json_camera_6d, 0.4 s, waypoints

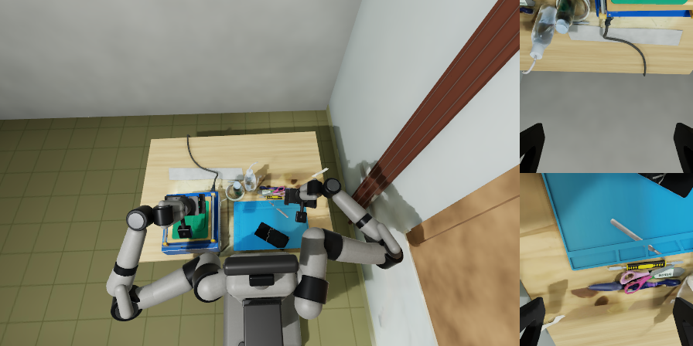R 168 134 1224, -6 41 91, -99 -12 -1, 89. L -252 101 1007, 3 -12 99, -100 5 3, 89. Camera 1382, 0 -47 -88
{"right": {"position": [0.168, 0.134, 1.224], "rotation": [-0.106, 0.904, -0.414, -0.992, -0.123, -0.014], "gripper": 0.089}, "left": {"position": [-0.252, 0.101, 1.007], "rotation": [0.051, 0.992, 0.118, -0.998, 0.047, 0.033], "gripper": 0.089}}

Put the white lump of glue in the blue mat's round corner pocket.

{"right": {"position": [0.109, 0.203, 1.221], "rotation": [0.046, 0.879, -0.474, -0.999, 0.042, -0.019], "gripper": 0.089}, "left": {"position": [-0.252, 0.101, 1.007], "rotation": [0.051, 0.992, 0.118, -0.998, 0.047, 0.033], "gripper": 0.089}}
